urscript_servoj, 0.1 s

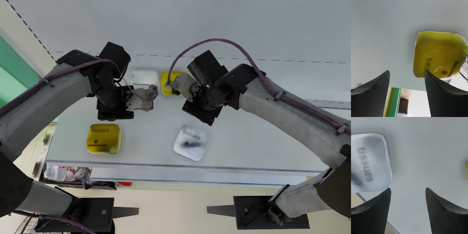R joints 38 97 79 -52 -1 -25, 288 -100 128, 26 22 -94, 87 -47 14, 49. L joints -25 96 80 -67 3 63, 294 200 130, 9 -9 -99, -100 -4 -8, 50. Camera 6 9 707, 42 -2 -91, -1 -100 1
servoj([0.6661, 1.6920, 1.3808, -0.9115, -0.0105, -0.4359]) # right
rq_move(110) # right
servoj([-0.4302, 1.6744, 1.3962, -1.1706, 0.0493, 1.1024]) # left
rq_move(109) # left

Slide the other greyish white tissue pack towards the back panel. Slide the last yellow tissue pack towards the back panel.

servoj([0.8127, 1.6373, 1.2909, -0.8727, -0.0023, -0.0299]) # right
rq_move(109) # right
servoj([-0.4218, 1.5467, 1.2151, -1.2291, 0.0041, 1.1291]) # left
